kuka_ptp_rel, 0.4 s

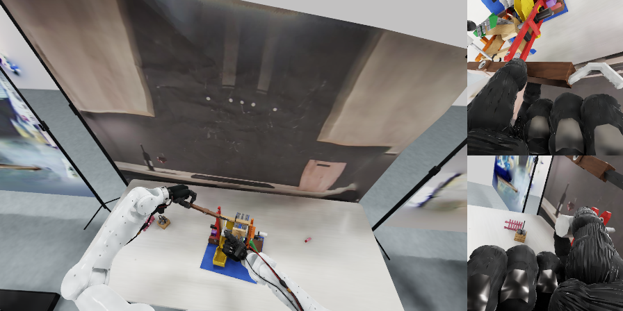R joints -77 -50 48 -129 113 6 -47, 405 19 307, 77 48 41, -10 -55 83, 16, tips -1 -126 182, -6 -160 180, -4 -125 121, 9 -127 111, 20 -126 101. L joints 32 -31 -51 -101 0 -2 -52, 485 171 398, -26 -65 -71, 97 -20 -17, 10, tips 8 129 181, 1 159 180, 1 125 124, 13 124 111, 23 124 101. Camera -57 -39 1274, 71 3 -71, 5 -100 1

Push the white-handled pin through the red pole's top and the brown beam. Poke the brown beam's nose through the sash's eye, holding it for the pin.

R: PTP_REL {A1 -1.16, A2 -5.49, A3 -2.85, A4 2.54, A5 -2.75, A6 -2.93, A7 3.30}
R: GRIP(0.0)
L: PTP_REL {A1 -0.98, A2 -3.33, A3 2.37, A4 2.44, A5 5.69, A6 0.31, A7 2.84}
L: GRIP(0.0)
